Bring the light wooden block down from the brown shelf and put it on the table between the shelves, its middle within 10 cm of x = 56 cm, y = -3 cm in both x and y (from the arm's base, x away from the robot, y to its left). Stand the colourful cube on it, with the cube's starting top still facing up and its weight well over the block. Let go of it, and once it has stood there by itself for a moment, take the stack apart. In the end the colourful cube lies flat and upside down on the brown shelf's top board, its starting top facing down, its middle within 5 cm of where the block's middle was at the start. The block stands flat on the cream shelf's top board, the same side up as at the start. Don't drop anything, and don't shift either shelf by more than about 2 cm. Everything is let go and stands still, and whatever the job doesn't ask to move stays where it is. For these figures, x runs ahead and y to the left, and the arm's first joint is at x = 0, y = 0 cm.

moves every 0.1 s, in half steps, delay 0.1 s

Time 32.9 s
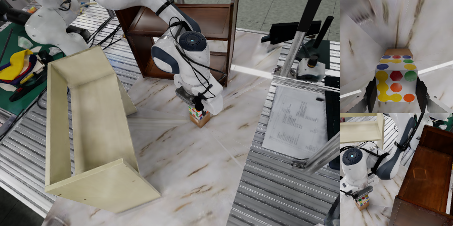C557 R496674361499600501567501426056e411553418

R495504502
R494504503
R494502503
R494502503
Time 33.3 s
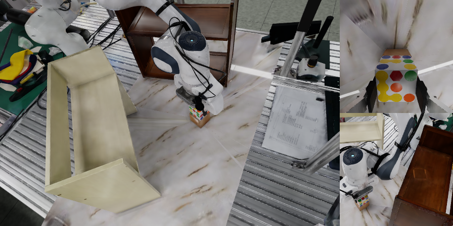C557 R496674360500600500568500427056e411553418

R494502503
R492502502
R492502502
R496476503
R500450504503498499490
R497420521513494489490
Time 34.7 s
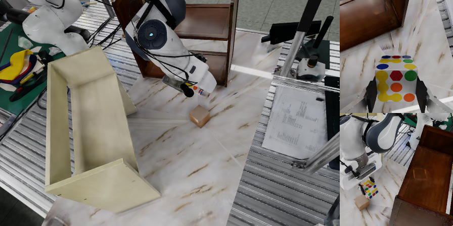C557 R496648374527591532577499437056e394540420

R471378589544478470490
R473378590543478471490
R473378590545478472490
R472382592545478472490
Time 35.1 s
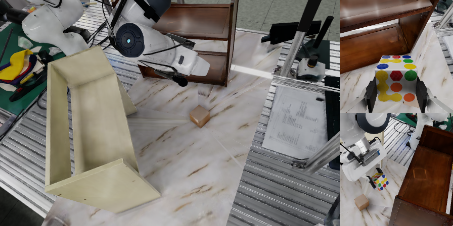C557 R494632385536577553583500444056e387536422

R472386592547478473490
R469400593547478473490
R469410593549478474490
R466430593549478477490
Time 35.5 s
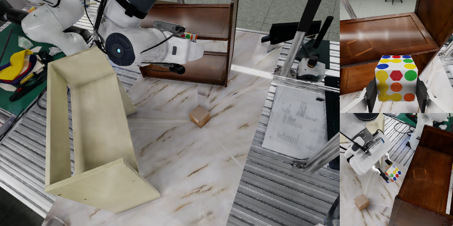C557 R491619397539557573588500453056e384534423

R465444595549480477490
R463462596551480478490
R463476591550480480490
R471482569539484483490
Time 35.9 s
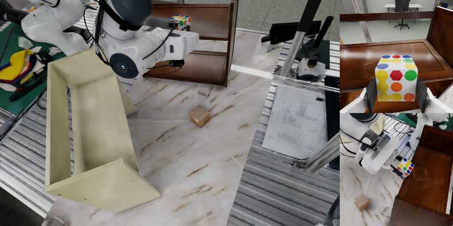C557 R487613411537533587592501461056e383534422

R476490555534486484490
R479488546530488487490
R479486541529488489490
R481486535525490491490
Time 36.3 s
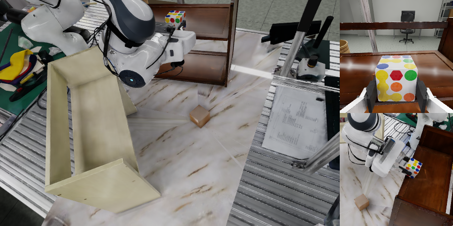C557 R484615420534518592594500465055e385535420

R484484528521492491490
R486482522518492492490
R488480518517492494490
R488480518517492494490
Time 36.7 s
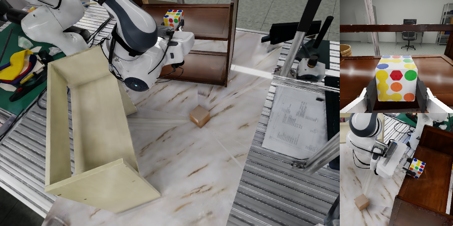C557 R482617424532510594595500467055e387537419

R488482518517492494490
R488482518517492494490
R489482515515492494490
R491478509512494495490
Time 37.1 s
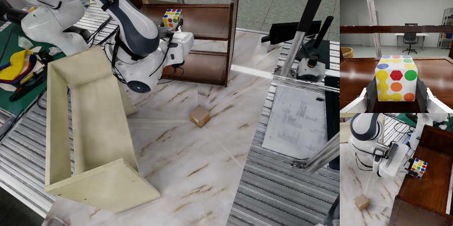C557 R481618426531505595595501469055e388537418

R494476503509494496490
R493474501509496496490
R493472501509496496490
R493472501509496496490
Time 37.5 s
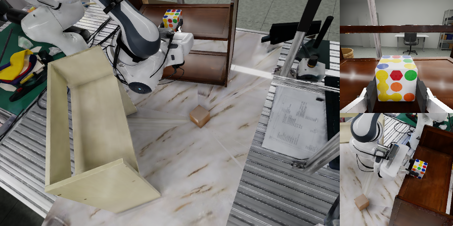C557 R481618427531503595595501469055e388538417

R496478500506496497490
R498486499
R501492498
R504494497
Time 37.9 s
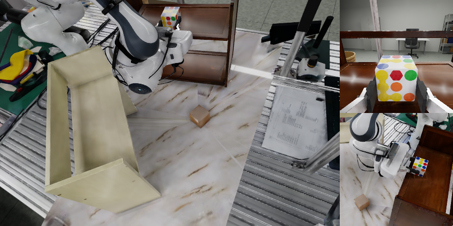C557 R480615427530499596596500470055e388538417

R504498497
hold
hold
hold
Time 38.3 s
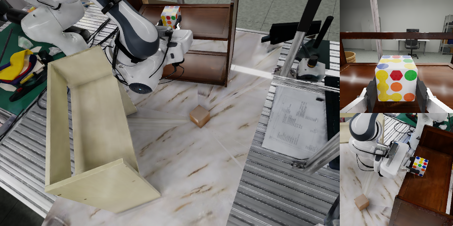C557 R480615427529499596596500471055e388538417

hold
R500506500
R500510500
R500516500
R500520500
R500524500
R500526500
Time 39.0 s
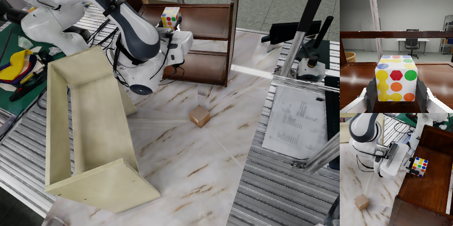C557 R480616427529499596596501471055e389539416

R500528500
R500528500
R500530500
R500530500
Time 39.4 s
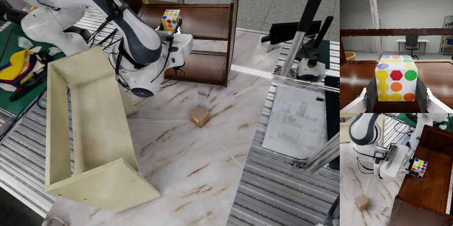C557 R480618427529497596596501471055e390540415

R500500500500500500490
hold
hold
hold
R500500500500500500531
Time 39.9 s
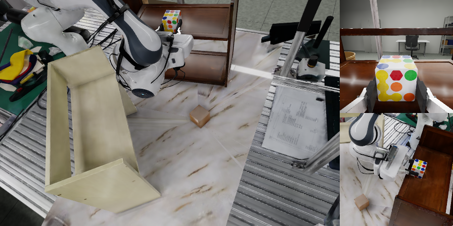C557 R480619427529497596596500471055e390540414

R500500500500500500531
R500500500500500500525
R500500500500500500506
hold
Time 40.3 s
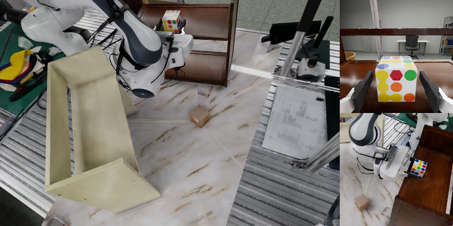C557 R480618427529497596596500471084e390540414

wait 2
R497476496
R498452492
R499432486487498502500
R500418479476496507500
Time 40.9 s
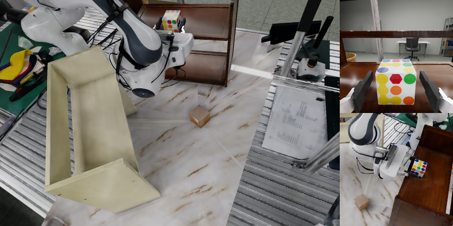C557 R480616427528496596596500472085e389539415

R501430482459494512500
R496450486448492515500
R499474490441494515500
R503492495438496516500
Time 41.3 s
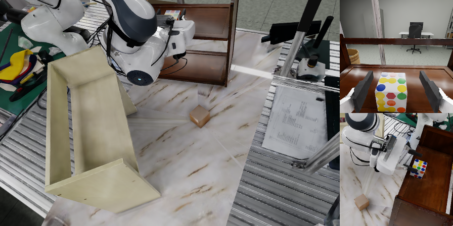C557 R481607423525508596597500475085e386536419

R504500500438498516500
R504504500438498516500
R502504501437500515500
R498504499437502515500
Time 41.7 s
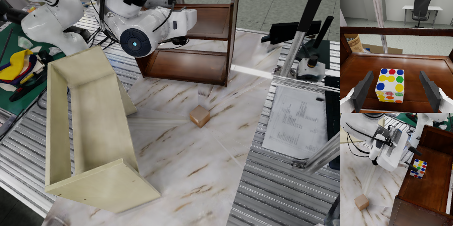C557 R482605423520539590598500478085e381532428

R497502501438506513500
R496500500438506513500
R493502501439508512500
R489504503439508512500
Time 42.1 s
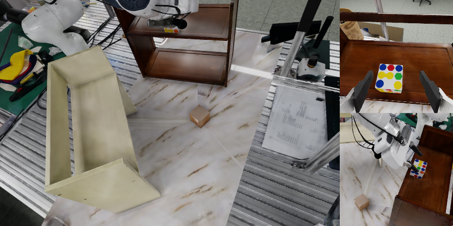C557 R483605423516564575598501478085e376529436

R486508504439508512500
R484508505439508512500
R482508504439508512500
R482508504439508512500
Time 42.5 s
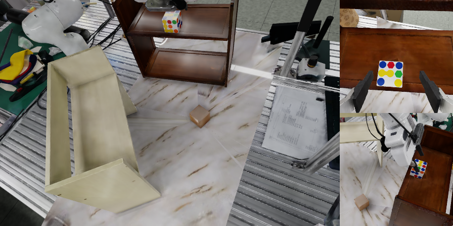C557 R483605423512582557597502477085e372528442

R482508504440508510500
R485508503440508510500
R486506501441508508500
R486506501442506509500
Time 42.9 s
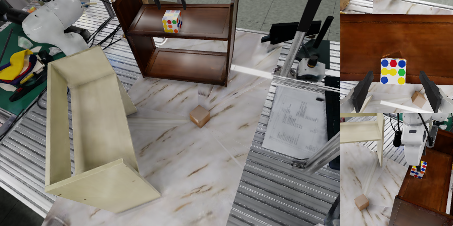C557 R481606425504596528597503474085e368527449

R487504499450506507500
R490502497459504504500
R492502493473504499500
R496502491481502496500
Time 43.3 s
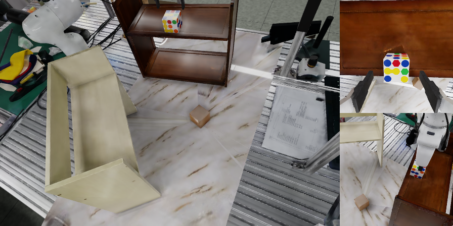C557 R480606426498600507596504472085e367527453

R496502491490502494500
R496502491490502494500
R497502494491502495500
R497502494491502495500
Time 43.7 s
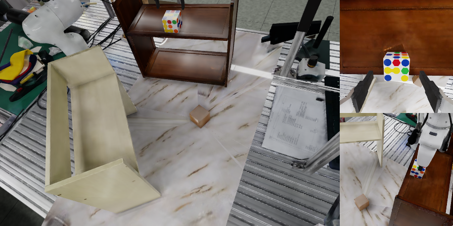C557 R480606426498600504596503471085e366527453

R495500497494500494500
R496500500496500495500
R496498500
hold
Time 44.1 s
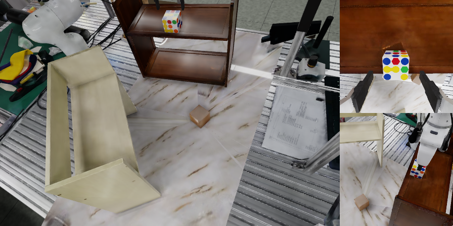C557 R480606425500600501596500471085e365527454

hold
hold
hold
hold
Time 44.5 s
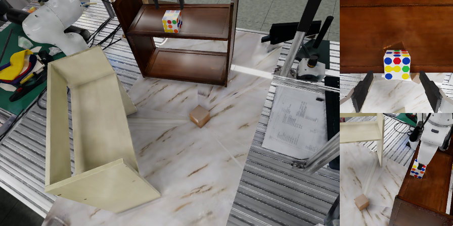C557 R479606425500600500596500471085e364527455

hold
hold
R503502502
R503502502
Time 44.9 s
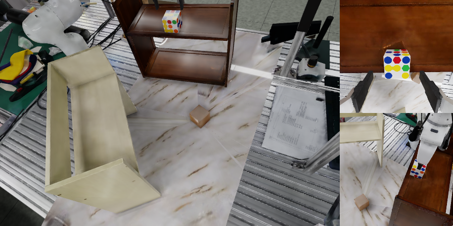C557 R479606425500600500596500471085e364527455

R503502502
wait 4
R503498499
R503496499
R503496499
R504520497
R505540496
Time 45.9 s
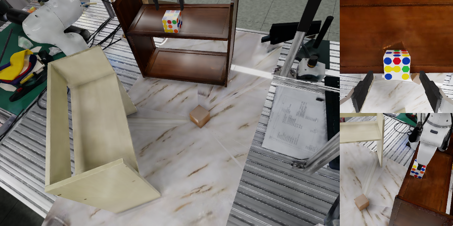C557 R479607425500600500596500471085e364527455

R503548495
R498556495
R493552496
R492544498
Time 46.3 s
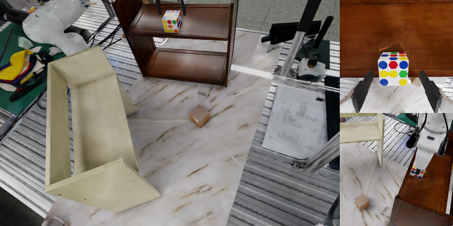C557 R481612424501600501596500471085e366527453

R492536498
R491530500
R489522499
R489522499
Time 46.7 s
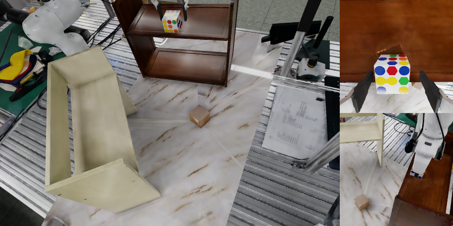C557 R481617424500600502596500471085e367527452

R490522497
R492526498
R492524498
R491518500497500501460
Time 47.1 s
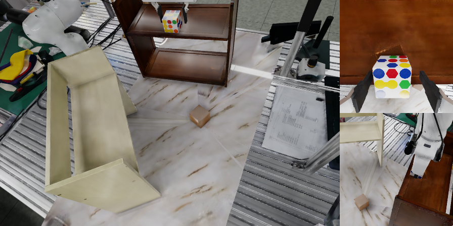C557 R481619424501600502596500471085e368527452

R491512500497500501460
R491508500497500501460
R491508500497500501460
R491508500496500500460
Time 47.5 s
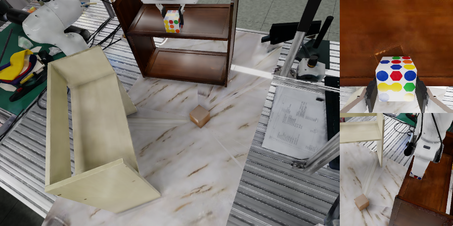C557 R481620424500600502596500471055e368527452

R491508500497500501460
R491508500
R489508499
R489508499
R489508499
R489508499
R489508499
R489508499
R489508499
R496480500500500500490
R502454501504500500490
R507442499518500496490
R511432501532498492490
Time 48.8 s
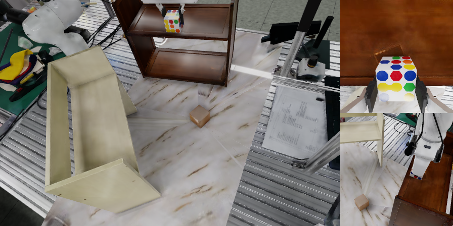C557 R481619424501600501596499471055e368527452

R514436503545496489490
R517446503551496487490
R518458505555494487490
R521466507556492485490
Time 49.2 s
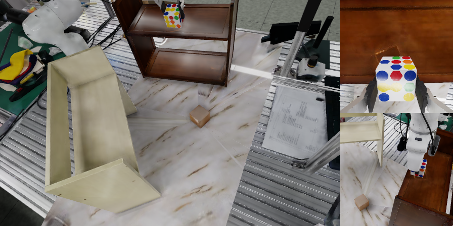C557 R482614424507598519595499470055e367527450

R525472509559492485490
R527474508559492485490
R527474506559492485490
R526472503560492483490
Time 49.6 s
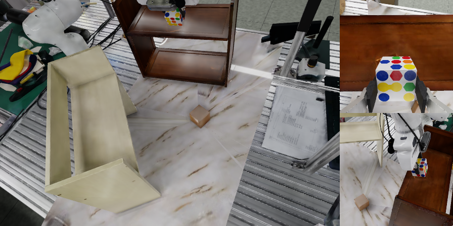C557 R484613425513589544596500471055e370527446

R523472504560492483490
R521474503561492481490
R517474503559494480490
R515476502559494480490
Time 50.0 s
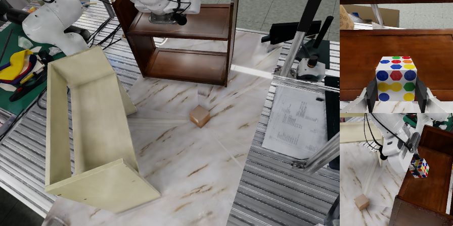C557 R485613425518573566596502472055e374528439

R509476500560496478490
R507476499558496478490
R504478497559498476490
R498480499559498476490
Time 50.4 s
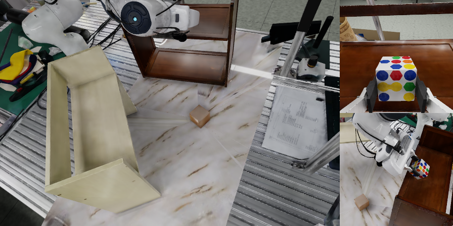C557 R484614426522555580596503472055e379530434

R494482499559500476490
R491484500557500477490
R495480497544500479490
R495478497539500478490
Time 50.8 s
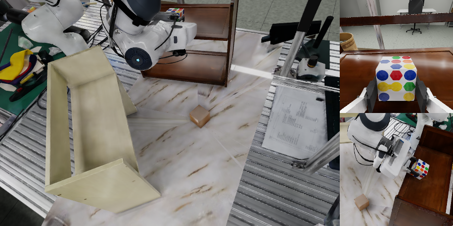C557 R482616427526529592596504472055e384533425

R495476497537502479490
R492478498537502479490
R491478495534502480490
R490480492534502480490
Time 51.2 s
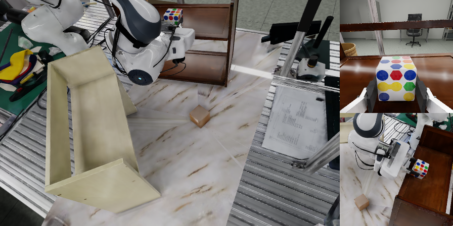C557 R481617428527513595596504472055e387536421

R494480490525502484490
R497478489519502486490
R499476490511502488490
R500476491509502489490
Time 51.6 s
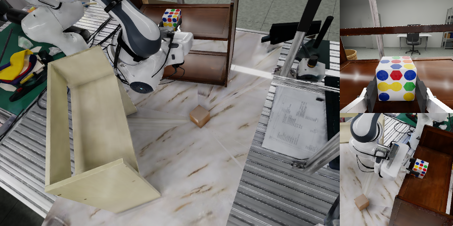C557 R480618428528503596596504472055e389538417

R500476491507502488490
R500476491507502488490
R500476491508502490490
R502480492506502494490
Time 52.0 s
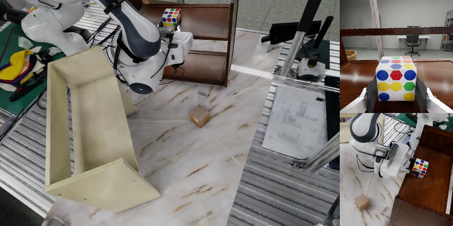C557 R480617427529501596596502471055e389538417

R503486495
R504492497
R503496499
hold
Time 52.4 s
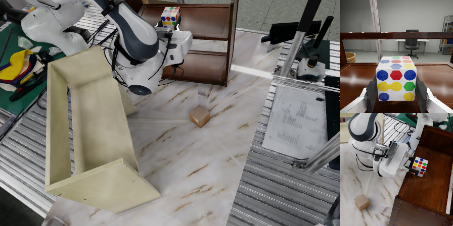C557 R480615426530498595595500470055e388538417

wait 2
R502504501
R500510500
R500516500
R500522500
R500528500
R500530500
R500532500
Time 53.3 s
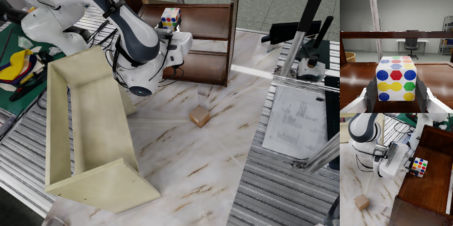C557 R480616426530498595595500470055e389539416

R500532500
R500534500
R501534498
R500500500500500500490
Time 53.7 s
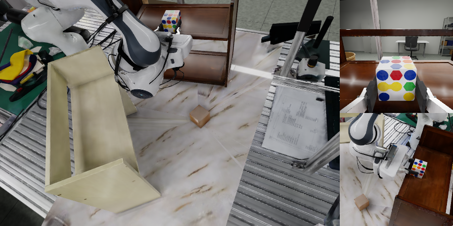C557 R480618426530496595595500470055e390540415

hold
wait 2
R500500500500500500531
R500500500500500500531
R500500500500500500525
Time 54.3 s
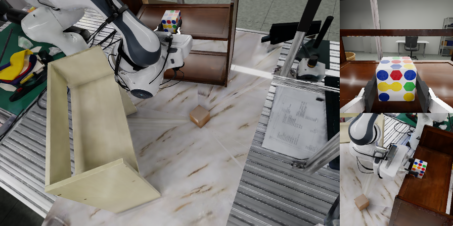C557 R480618427530496595595500470070e390540415

R500502500500500500506
hold
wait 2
R498476495
R498452492
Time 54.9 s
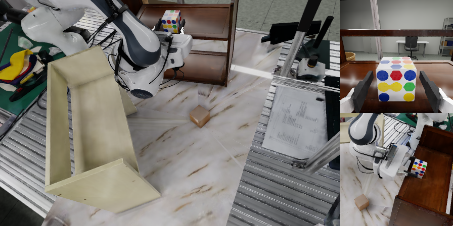C557 R480618427530496595595500470084e390540415

R511422472491506504500
R525400455482512508500
R539406439472520514500
R547424432463528516500
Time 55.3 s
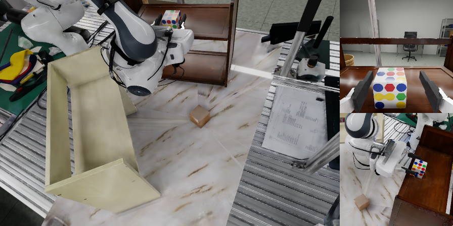C557 R482609422532498595595499468085e387538417

R539454446468526516500
R538476448469530519500
R540492444468534521500
R542506441466538524500
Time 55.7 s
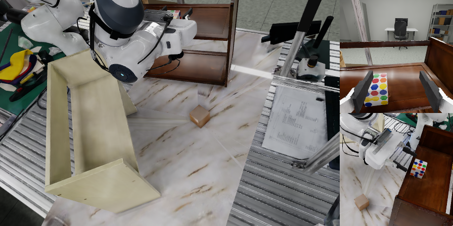C557 R489600413543515589590499456085e382533423

R539510442466540524500
R532520447467542527500
R525528452466542529500
R514540458469544531500
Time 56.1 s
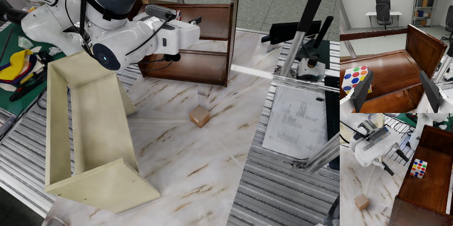C557 R496601402557533575580499440085e379531428

R507548463471544532500
R501554466473546533500
R498558467473546533500
R494558469474546534500
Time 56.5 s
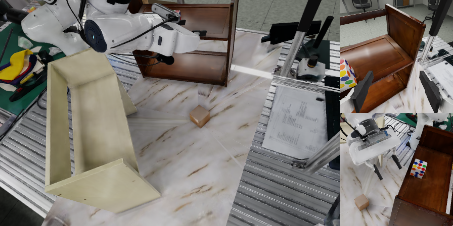C557 R500607394566550556565500424085e377530432

R492560468476546535500
R490560469478546536500
R489560466481546535500
R489560466482546536500
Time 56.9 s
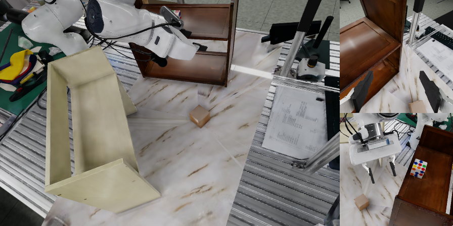C557 R501616388567565536546501411085e376529435

R489560466485546535500
R493564464487546536500
R495568463487546536500
R499570461489546535500
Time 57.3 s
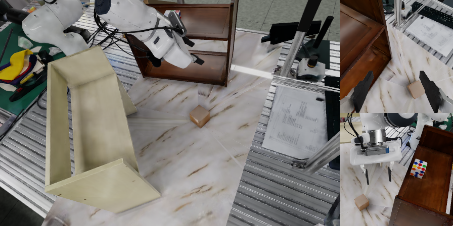C557 R500625383559579517525502403085e378529436

R501570462490548534500
R503570463493548533500
R505568462496546532500
R509566459499546531500
